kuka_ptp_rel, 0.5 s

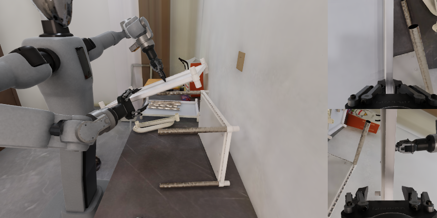R joints -129 9 67 120 -54 20 39, 394 -172 390, 49 87 8, -39 14 91, 63. L joints 127 38 -108 -122 12 -28 71, 463 100 387, 48 -17 -86, 25 97 -5, 14. Camera 514 -856 646, -5 91 -41, 100 6 0

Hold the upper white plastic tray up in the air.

R: PTP_REL {A1 0.31, A2 -4.43, A3 -1.56, A4 0.40, A5 2.56, A6 -3.70, A7 -0.65}
R: GRIP(22.6)
L: GRIP(0.0)
